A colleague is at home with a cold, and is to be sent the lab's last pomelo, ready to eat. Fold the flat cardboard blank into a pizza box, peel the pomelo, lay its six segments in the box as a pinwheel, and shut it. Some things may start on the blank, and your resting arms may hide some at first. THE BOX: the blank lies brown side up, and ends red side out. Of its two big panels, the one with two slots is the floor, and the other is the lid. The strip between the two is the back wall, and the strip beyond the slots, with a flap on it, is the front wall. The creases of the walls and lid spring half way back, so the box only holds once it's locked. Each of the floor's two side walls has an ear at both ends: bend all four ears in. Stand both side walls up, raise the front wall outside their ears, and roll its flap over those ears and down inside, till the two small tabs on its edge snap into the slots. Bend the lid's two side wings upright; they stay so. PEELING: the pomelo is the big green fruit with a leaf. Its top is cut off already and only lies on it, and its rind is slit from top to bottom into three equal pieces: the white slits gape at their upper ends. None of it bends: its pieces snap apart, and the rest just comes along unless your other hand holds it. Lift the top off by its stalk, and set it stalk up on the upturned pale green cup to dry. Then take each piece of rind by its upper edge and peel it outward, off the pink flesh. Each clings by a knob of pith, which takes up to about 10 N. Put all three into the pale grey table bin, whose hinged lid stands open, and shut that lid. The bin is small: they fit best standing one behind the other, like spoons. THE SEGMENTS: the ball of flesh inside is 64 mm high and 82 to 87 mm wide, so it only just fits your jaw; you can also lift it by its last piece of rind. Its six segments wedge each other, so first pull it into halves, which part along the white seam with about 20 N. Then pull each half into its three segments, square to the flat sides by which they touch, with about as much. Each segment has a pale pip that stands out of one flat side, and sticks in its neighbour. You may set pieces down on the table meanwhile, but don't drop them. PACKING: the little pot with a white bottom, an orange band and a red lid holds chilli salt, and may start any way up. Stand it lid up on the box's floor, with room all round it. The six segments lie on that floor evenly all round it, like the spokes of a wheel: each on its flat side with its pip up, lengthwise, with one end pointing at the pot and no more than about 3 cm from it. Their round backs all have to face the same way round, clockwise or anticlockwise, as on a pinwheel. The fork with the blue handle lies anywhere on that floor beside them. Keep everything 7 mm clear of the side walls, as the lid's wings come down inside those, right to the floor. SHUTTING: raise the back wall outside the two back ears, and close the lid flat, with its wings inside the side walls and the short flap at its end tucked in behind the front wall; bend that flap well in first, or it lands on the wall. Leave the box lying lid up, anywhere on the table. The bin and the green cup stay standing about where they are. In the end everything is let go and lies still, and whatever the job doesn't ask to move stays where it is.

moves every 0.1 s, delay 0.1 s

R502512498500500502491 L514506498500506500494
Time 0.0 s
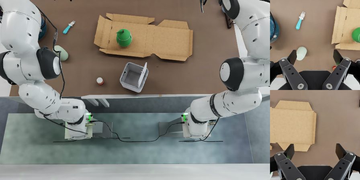C574 R606700422500600503600500493088e605648302 L401699432498600502600502492088e401650312

R503524497500501504491 L527512496500512500494
R504531496500501506491 L535515494500516500495
R505537495501501508490 L541518493500518500495
R505537493502500509491 L542518491500520500494
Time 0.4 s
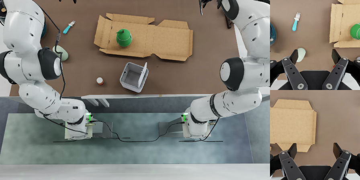C574 R606708422497600501600503492079e606648302 L410703431499600501598501480082e403650312

R505534492502500509491 L538516491501519500495
R505533490503500509491 L538515490501519500494
R504532488503500509491 L538515489501520500495
R504530488503500509491 L536514488501519500495
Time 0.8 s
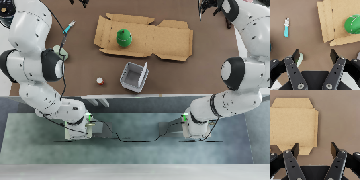C574 R608720421490599501599510491062e606647301 L423709430499600500592501462071e405650312

R504531488503500509490 L537515488502519500495
R504532489503500509491 L537515488502520500494
R504530489503500509491 L535514488502519500495
R504531489503500509490 L536514488501519500494
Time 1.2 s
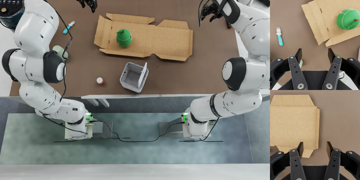C574 R610731419483599501598517490052e607647301 L436715428500600500583500445065e407650311

R504532490503500509491 L537514488501520500494
R504530491503500509491 L535514490501519500495
R504531492503501509491 L537516492501520500495
R505533494503501508492 L538517493501520500495
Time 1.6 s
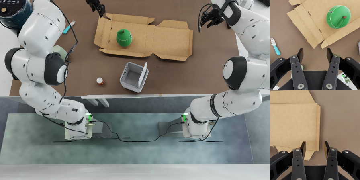C574 R610740417476597501596524489043e608647301 L446718425500600499573500432059e409650311

R505532496503501508492 L537517495501519500495
R504533497503500507493 L538518496501519500494
R503534499503500507494 L539519497501520500494
R503533500502500506494 L536518498502519501500
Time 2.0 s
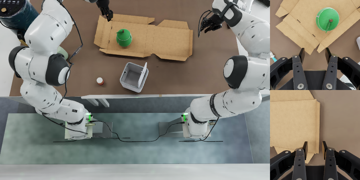C574 R611749414470595502594530488032e609648301 L459723422501600499559499419051e411651312

R501532501502500505500 L537519498502519501494
R500530502502500504500 L537520498502520501494
R498527503502500504500 L535519499502519501495
R497526503502500503500 L529522500502517501500
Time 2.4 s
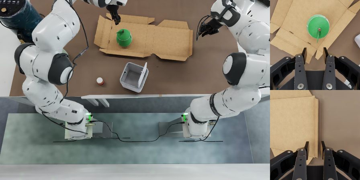C574 R611759414466594502593534488028e609648305 L471729419501600498542498409043e414652315

R496524504502500503500 L522524502502513501500
R496521504503500502500 L515523504502511501500
R496518505503500502500 L510520504502509502500
R494515505503500502496 L505517504502506502500
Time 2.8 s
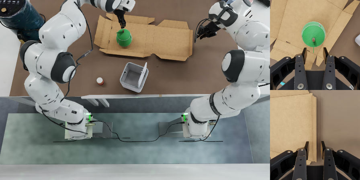C574 R610765413464593503592536487028e609649308 L479736418501600498531498405043e416654318

R493513505 L503514503502504501500
R493512505 L501512503502504501500
R494511505 L499511503502503501500
R494510505 L499510503502503501500
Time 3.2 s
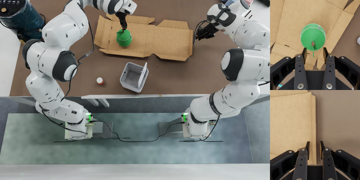C574 R609769414463593503592537487024e609650310 L481741419501600497528497404043e417655319

R494510505 L499510503503503501500
R494510505 L499511503503503501500
R494508504 L499509502503503501500
R495506504 L499506502502502501500
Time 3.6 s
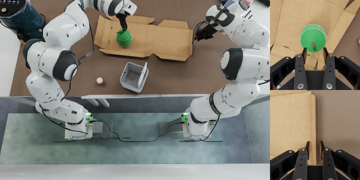C574 R609771414463593503592537487024e608650311 L481744419501600498528498404043e417655320

R496504504 L499502502502502501500
R497503505 L499501503502502501500
R497503505 L499500503502502501500
R497503503 L499500503502502501500
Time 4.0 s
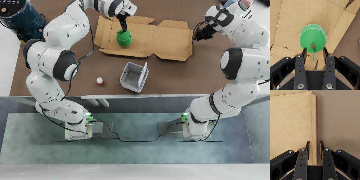C574 R608772414463593504592537487024e608650311 L481745418501600498527497404043e417655320

R497503503 L499500503502502501500
R498502503 L499500503502502501500
R498502503 L499500503502502501500
R498502503 L499500503
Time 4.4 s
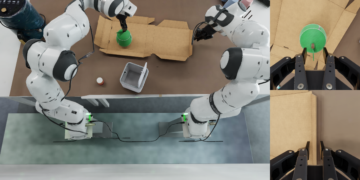C574 R608772414463593504592537487024e608650311 L481744419501600498527498404043e417655320

R498502503 L499501502
R498502503 L499501501
R498502502 L498501501
L498501500
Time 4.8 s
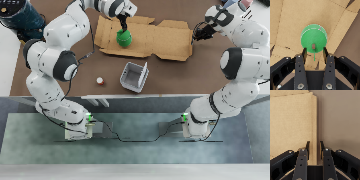C574 R608772414463593505592538488024e608650311 L481744419500600499526499403043e417655320

L498501500
hold
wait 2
L498507501
L498513501
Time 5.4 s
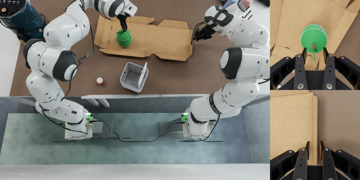C574 R607773415463593505592538488024e608650312 L481745419500600499526499403043e417655320

L499519500
L500522500
L500523500
L500522501
